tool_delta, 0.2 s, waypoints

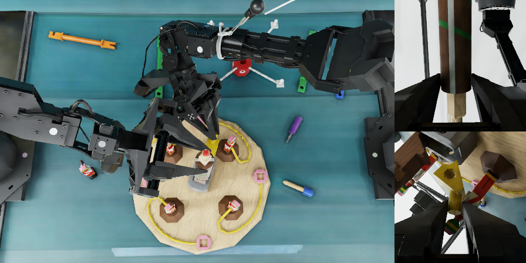R 35 680 197, 37 58 -73, 39 61 69, 14. L 9 550 113, 92 37 -15, 16 -1 99, 29. Camera 775, 1 96 28, 100 -1 0

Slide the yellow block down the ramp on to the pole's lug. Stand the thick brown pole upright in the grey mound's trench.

R500500500500500500486 L508500502500500499489
